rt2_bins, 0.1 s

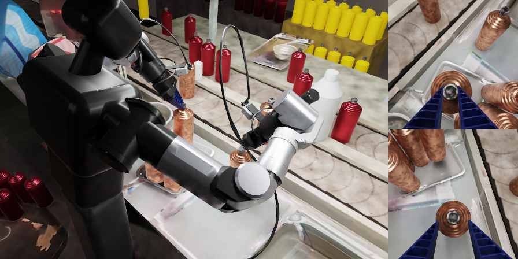R 388 -267 177, 10 64 -76, 99 -15 0, 47. L 366 15 210, 41 -48 -77, -75 -66 1, 24. Camera -305 -714 873, 56 56 -62, 71 -70 1

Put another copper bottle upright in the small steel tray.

0 128 128 128 128 128 128 137 127 127 127 128 128 127 255
